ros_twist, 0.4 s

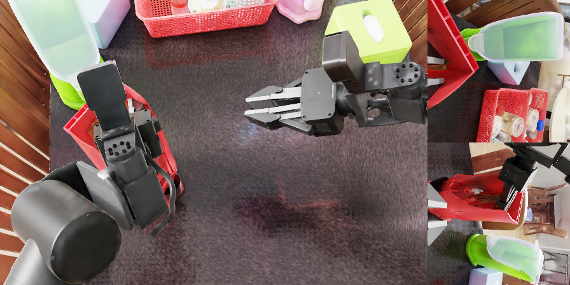R 434 -137 264, 51 74 -44, 83 -56 1, 15. L 535 37 238, 77 -17 -62, -17 -98 6, 17. Camera 179 69 888, 35 -18 -92, -46 -89 0

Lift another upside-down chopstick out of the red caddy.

right_twist: {linear: {x: 0.002, y: 0.076, z: -0.015}, angular: {x: 0.14, y: -0.13, z: -0.50}}
right_gripper: {position: 0.015}
left_twist: {linear: {x: -0.078, y: 0.023, z: 0.083}, angular: {x: -0.02, y: 0.01, z: 0.01}}
left_gripper: {position: 0.018}
